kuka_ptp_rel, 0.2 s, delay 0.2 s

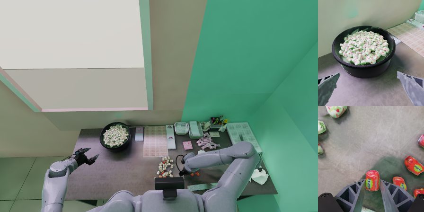R joints 9 -43 -55 -122 130 26 -41, 246 -172 44, -1 0 -100, 47 -88 0, 18. L joints 153 -21 -139 -84 -54 4 -51, 360 493 202, 70 -41 -58, -52 -86 -2, 83. Camera -56 46 1220, 63 -2 -77, -2 -100 1

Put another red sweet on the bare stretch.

R: PTP_REL {A1 0.31, A2 2.03, A3 -1.47, A4 4.70, A5 -8.34, A6 2.45, A7 8.47}
R: GRIP(0.0)
